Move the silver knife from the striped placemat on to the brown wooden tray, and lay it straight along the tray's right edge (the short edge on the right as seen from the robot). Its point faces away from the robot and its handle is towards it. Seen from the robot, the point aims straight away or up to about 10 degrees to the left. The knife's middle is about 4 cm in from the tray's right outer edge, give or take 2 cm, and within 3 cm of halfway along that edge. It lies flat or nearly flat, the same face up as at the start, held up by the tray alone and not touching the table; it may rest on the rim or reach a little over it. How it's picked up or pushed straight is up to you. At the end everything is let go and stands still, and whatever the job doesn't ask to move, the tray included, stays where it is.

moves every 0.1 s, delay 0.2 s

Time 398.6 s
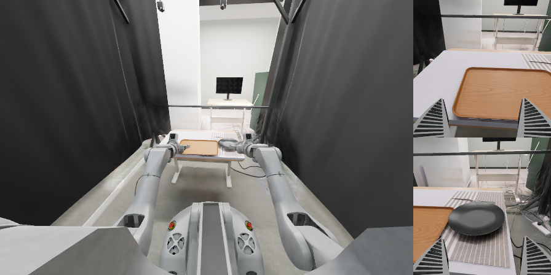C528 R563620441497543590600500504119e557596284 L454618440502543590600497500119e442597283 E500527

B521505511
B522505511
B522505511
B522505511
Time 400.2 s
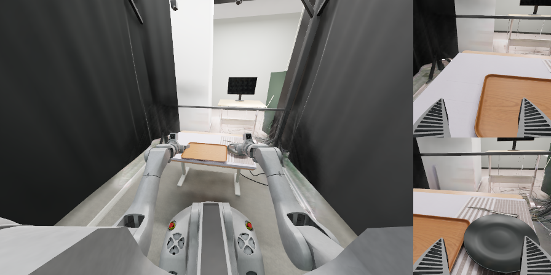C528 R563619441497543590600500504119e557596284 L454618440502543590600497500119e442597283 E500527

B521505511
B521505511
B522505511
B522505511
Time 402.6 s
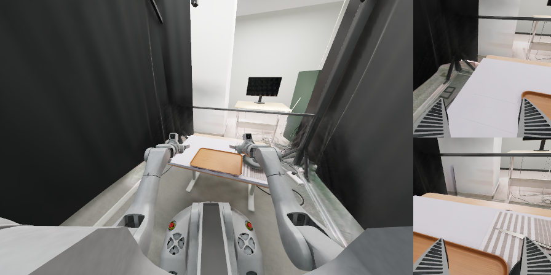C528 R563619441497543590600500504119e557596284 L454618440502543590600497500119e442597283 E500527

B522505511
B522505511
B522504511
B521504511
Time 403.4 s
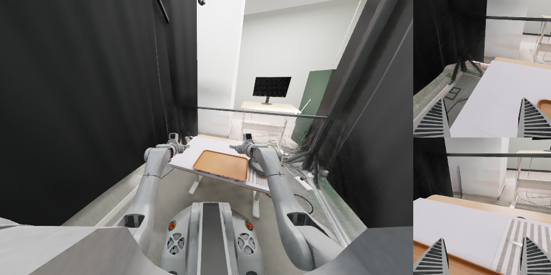C528 R563620441497543590600500504119e557596284 L454618440502543590600497500119e442597283 E500527

B522505511
B522504511
B522504511
B522504511
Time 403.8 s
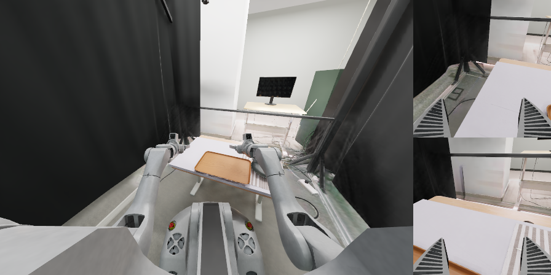C528 R563620441497543590600500504119e557596284 L454618440502543590600497500119e442597283 E500527

B522505511
B522505511
B522505511
B522505511
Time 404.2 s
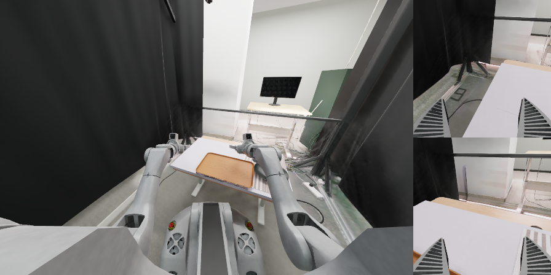C528 R563620441497543590600500504119e557596284 L454618440502543590600497500119e442597283 E500527

B521504511
B521504511
B521504512
B522504512
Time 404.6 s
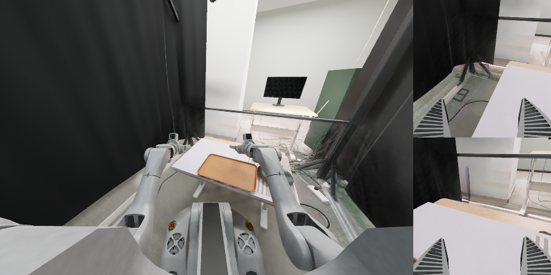C528 R563620441497543590600500504119e557596284 L454618440502543590600497500119e442597283 E500527

B522505512
B522505511
B522505511
B522504511
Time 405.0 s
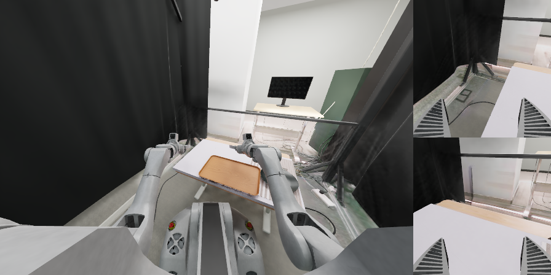C528 R563620441497543590600500504119e557596284 L454618440502543590600497500119e442597283 E500527

B522504511
B522504511
B522504511
B522505511
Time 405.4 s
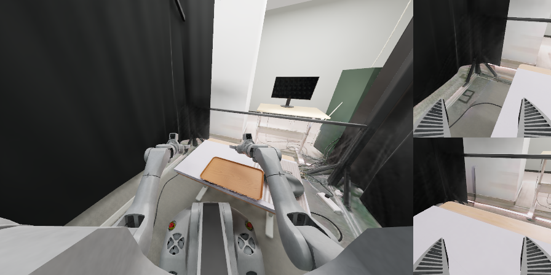C528 R563620441497543590600500504119e557596284 L454618440502543590600497500119e442597283 E500527

B522505511
B522505511
B522504512
B522504512
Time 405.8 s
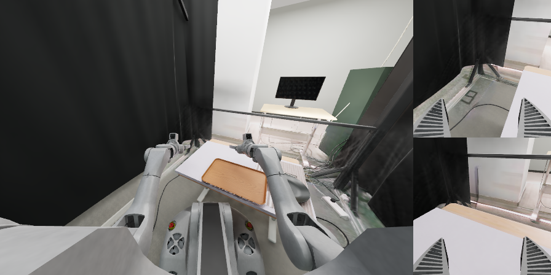C528 R563620441497543590600500504119e557596284 L454618440502543590600497500119e442597283 E500527

B522504511
B521504511
B521504511
B521504511
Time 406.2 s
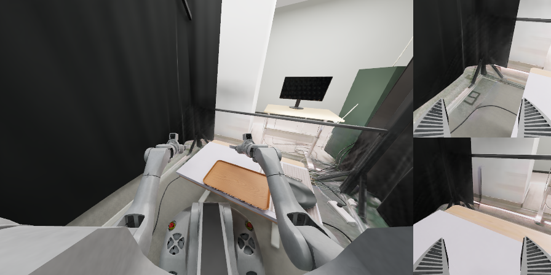C528 R563620441497543590600500504119e557596284 L454618440502543590600497500119e442597283 E500527

B522504511
B522504511
B522505512
B522505511
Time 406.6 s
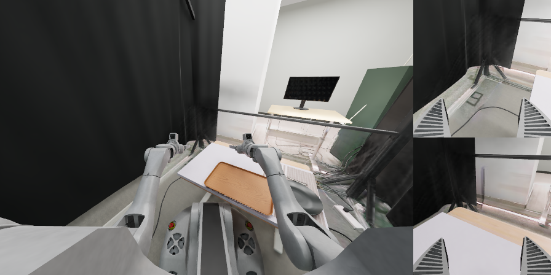C528 R563620441497543590600500504119e557596284 L454618440502543590600497500119e442597283 E500527

B517504508
B512502505
B508501502
hold
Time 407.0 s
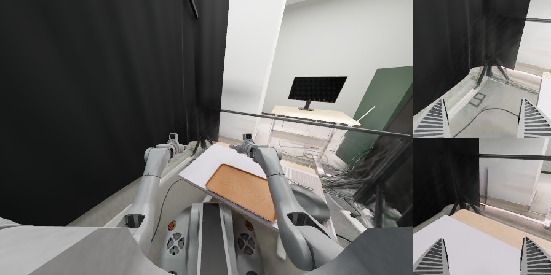C528 R563620441497543590600500504119e557596284 L454618440502543590600497500119e442597283 E500527

hold
hold
hold
hold
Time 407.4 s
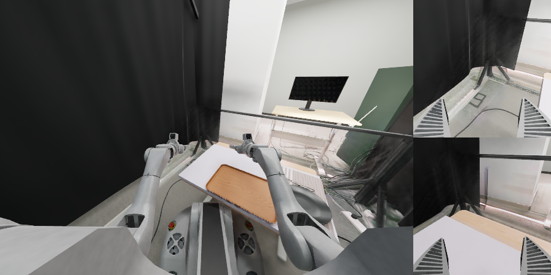C528 R563620441497543590600500504119e558596285 L454618440502543590600497500119e442597283 E500527

R506500495497498498500
R511500491494495497500
R526498481489492494500
R539498472486490493500
R553496464485489491500
R560496459485489491500
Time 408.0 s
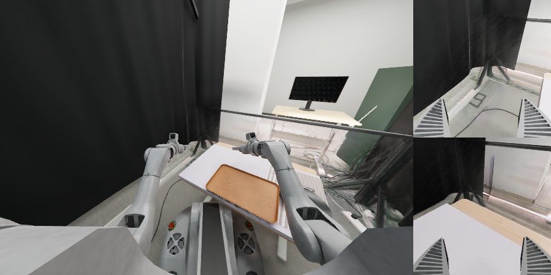C528 R570621435491554583599496513119e569594288 L454618440502543590600497500119e442597283 E500527

R565496458485490490500
R566497457485490490500
R568498457484490490500
R570498457485490490500
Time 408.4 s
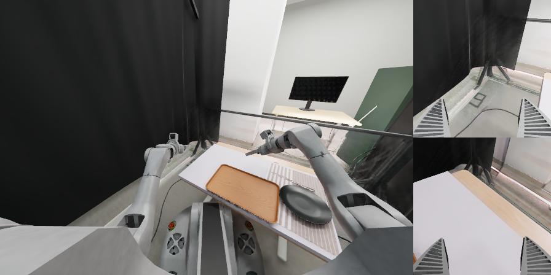C528 R590621418484572567594491532119e597585290 L454618440502543590600497500119e442597283 E500527

R571497459486490491460
R569501459486490491460
R568503460486490491460
R567506461486490490460
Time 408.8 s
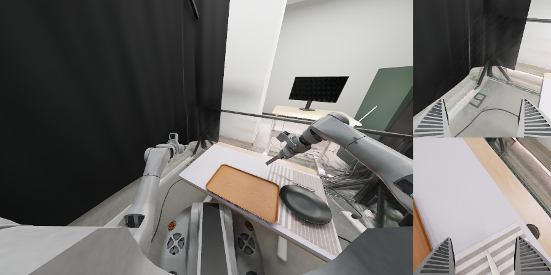C528 R614624399484588545586490550086e621567286 L454618440502543590600497500119e442597283 E500527

R561507466487490491466
R554509469487489492490e505481506
R542511475486489493500e501477514
R535504485488489492500
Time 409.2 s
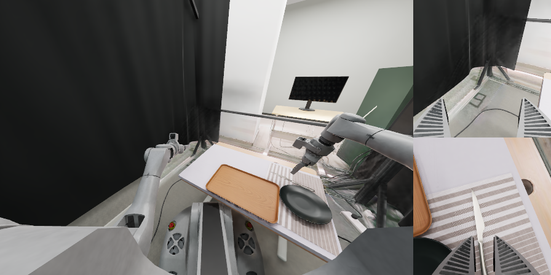C528 R638631381491597521576493565030e628555285 L454618440502543590600497500119e442597283 E500527

R522493499492491494500
R511489508496493497500
R503488511500496499500
R498492508
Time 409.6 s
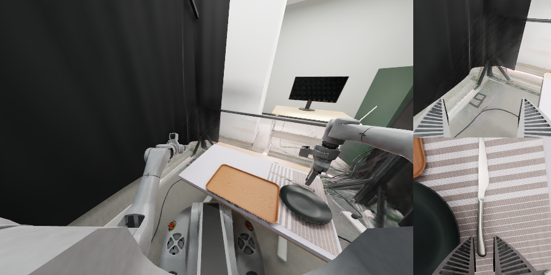C527 R651638371499600501565500576030e627547291 L454618440502543590600497500119e442597283 E500527

R498498502
R498500500
R498501500
R498501499
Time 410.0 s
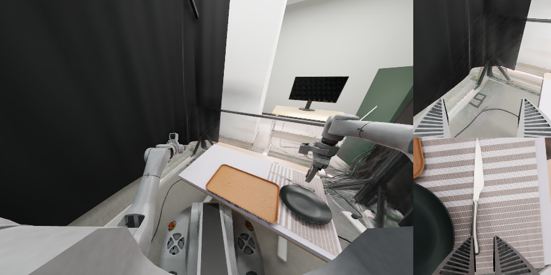C527 R652635374500600502564499577030e626545293 L454618440502543590600497500119e442597283 E500527

hold
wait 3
R499501498499502500508
R499503495499503500508
R500502496500504500505
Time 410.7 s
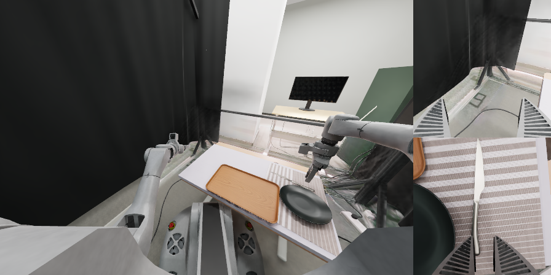C527 R652635373500600501564500577031e626545293 L454618440502543590600497500119e442597283 E500527

R502502495500504499500
R502503494500504499500e504493496
R501502497e503491497
R502496505
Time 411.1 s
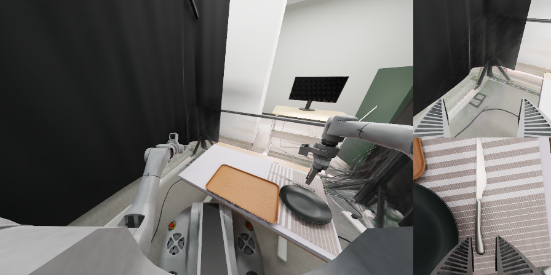C527 R651637370500600499567501574036e627544292 L454618440502543590600497500119e442597283 E500527

R501500503501502500500
R502504498500503500500
R503506498
R502507499e501495500
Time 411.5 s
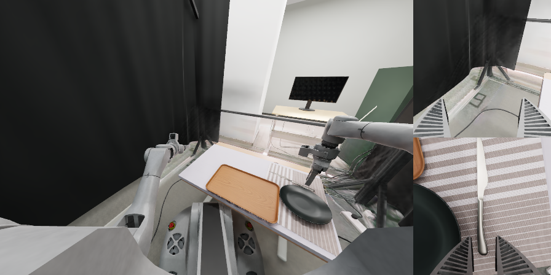C527 R651638370499600500569500572036e628543292 L454618440502543590600497500119e442597283 E500527

R502506500e501494500
R502497508
R501502505
R501504502
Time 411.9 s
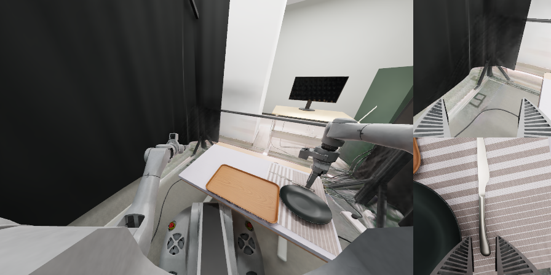C527 R651641369499600499570501571036e628542292 L454618440502543590600497500119e442597283 E500527

R501506500
R502507500
R502506500
R501505501e500494501
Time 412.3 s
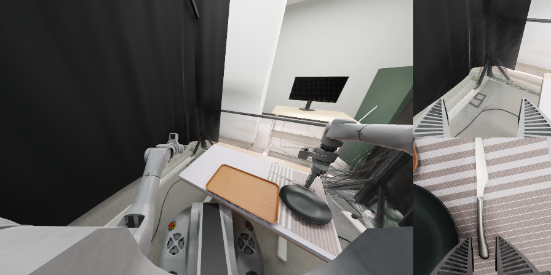C527 R651642370499600500570500571036e628542292 L454618440502543590600497500119e442597283 E500527

R501505501e500493502
R502496509
R501498506
R502501502
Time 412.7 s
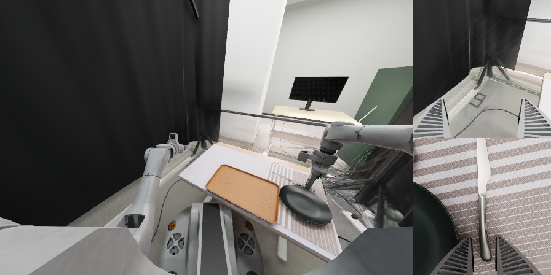C527 R651645369499600499570501571036e627541293 L454618440502543590600497500119e442597283 E500527

R502501502
R502502501
R501503500
R501503500
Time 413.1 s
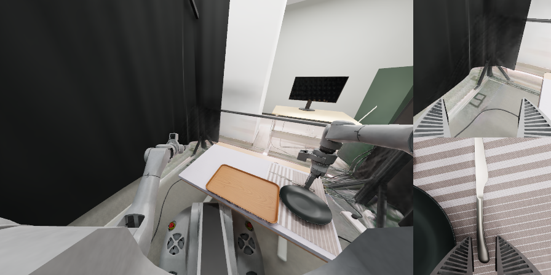C527 R651645370499600500570500571036e627541293 L454618440502543590600497500119e442597283 E500527

R501502500
R501502501e500494501
R501503501e500494502
R500500500500500500500
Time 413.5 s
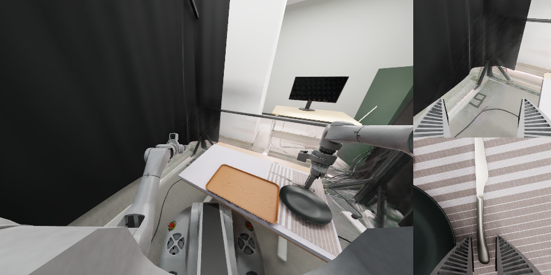C527 R651646369499600500570501571036e627541293 L454618440502543590600497500119e442596283 E500527

R500500500
R503504498
R503502501
R502501501500500499464
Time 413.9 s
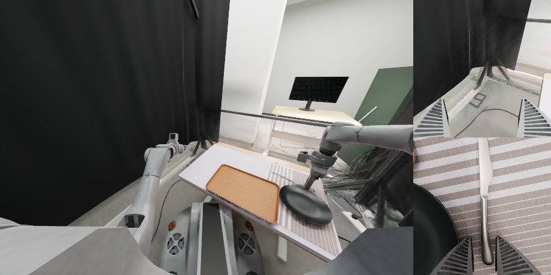C527 R650646368498600499570502571037e627541293 L454618440502543590600497500119e442596283 E500527

R502501501500500499464
R501501500500500500484
R502501500500500500487
R502500500500500500487
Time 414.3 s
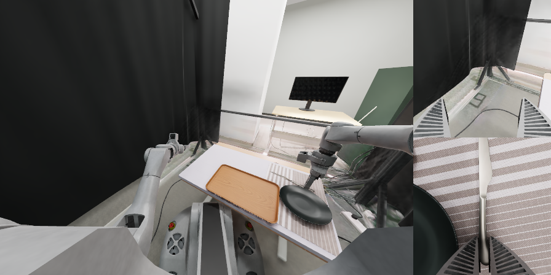C527 R650647369499600499570501572014e627541293 L454618440502543590600497500119e442596283 E500527

R501500500500500500487
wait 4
R501493500500501499490
R501486500
R500476501500505500490
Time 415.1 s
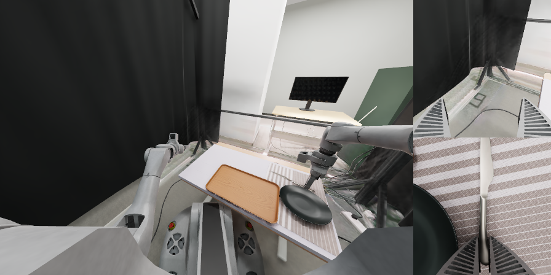C527 R650646368499600499570501571014e628541293 L454618440502543590600497500119e442596283 E500527

R501470501500509500490
R498472501500513499490
R495477500501516499490
R483486495501517500490
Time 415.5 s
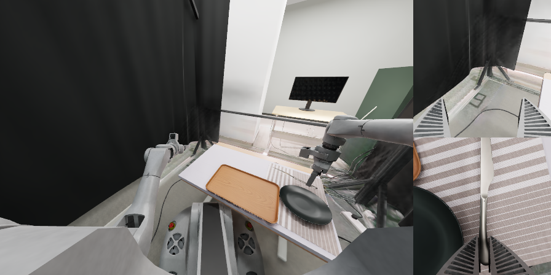C527 R651638368499600499576502565014e628538292 L454618440502543590600497500119e442596283 E500527

R476493490501518500490e504490495
R465497483500518500490e505494492
R459494481500517499490
R452500471499516499490
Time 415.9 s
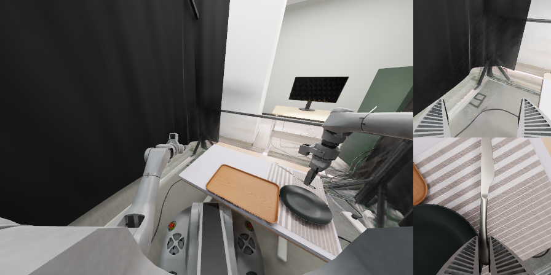C527 R642634365499600500590501544014e630534291 L454618440502543590600497500119e442596283 E500527

R449499468499517499490
R439492472501520499490e508479484
R427491464500523498490e510482476
R417490457500527498490e512485470
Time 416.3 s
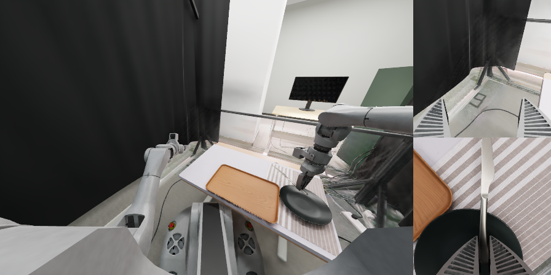C527 R628635357499600500596501528014e631531288 L454618440502543590600497500119e442596283 E500527

R408488449499531498490e512487466
R406486441497535498490e511490466
R407486432494538498490e509483471
R419492430492538498490e506479480
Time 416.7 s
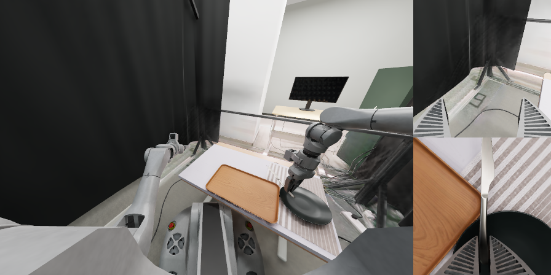C527 R609636354498600506599501514014e633528283 L454618440502543590600497500119e442596283 E500527

R435495438492535498490e503477491
R457502460496528498490e500481501
R473510482499520498490
R487509496501511499490
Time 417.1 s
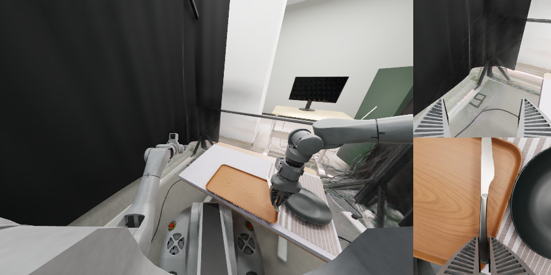C527 R583637335499600500597501475014e635523278 L454618440502543590600497500119e442596283 E500527

R494508496500506500490
R497504496499503500490e498490506
R498502496e498489506
R500498502
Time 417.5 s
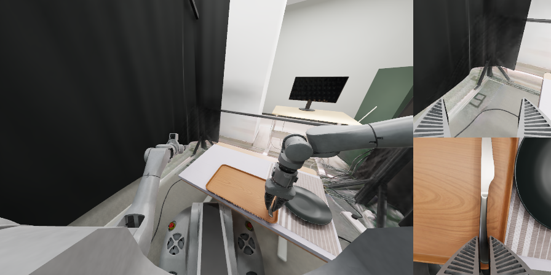C527 R578640332501600500591499459014e634521280 L454618440502543590600497500119e442596283 E500527

hold
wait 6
R499502499
R499504498
R498506496500501500490
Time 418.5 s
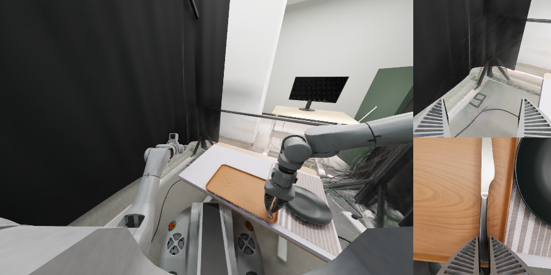C527 R578640332501600500591499459014e634518281 L454618440502543590600497500119e442596283 E500527

R497506496e499494502
R498505497e499493503
R499502500
R498502500
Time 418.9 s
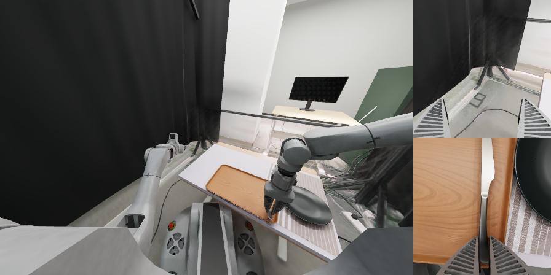C527 R577642331501600500591499458014e634518282 L454618440502543590600497500119e442596283 E500527

R498502500
R499503499
R499503500
R499503500
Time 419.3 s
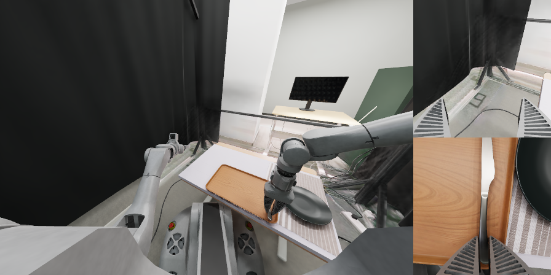C527 R577643331501600500591499458014e633517283 L454618440502543590600497500119e442596283 E500527

R500500500
hold
hold
hold
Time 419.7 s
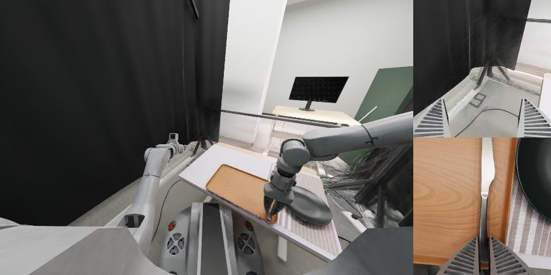C527 R577643331501600500591499458014e633517283 L454618440502543590600497500119e442596283 E500527

R500499499
R500498499
R500497500500500500518
R500498500500500500518
R499490499500500500516
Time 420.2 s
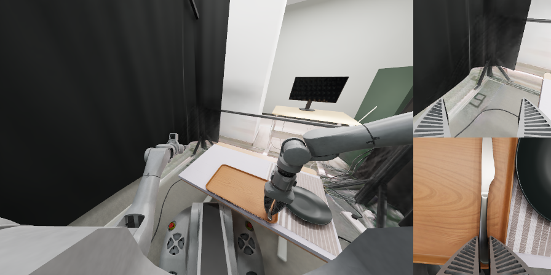C527 R577643331501600500591499458015e633517282 L454618440502543590600497500119e442596283 E500527

R499481498e501490496
R500470503500496500540e500485495
R502462510501493500540
R505463516501491501540
